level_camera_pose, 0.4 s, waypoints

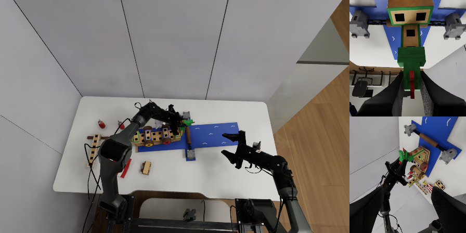R 212 804 312, -65 50 57, 2 76 -64, 74. L 38 916 468, 69 72 9, -15 1 99, 21. Camera 1089, 0 88 48, 100 0 0
R553701328435550557502576436074 L510729367569572509485501599021

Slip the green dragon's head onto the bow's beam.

R553701328435550557503576436074 L509728367569572510486500599033
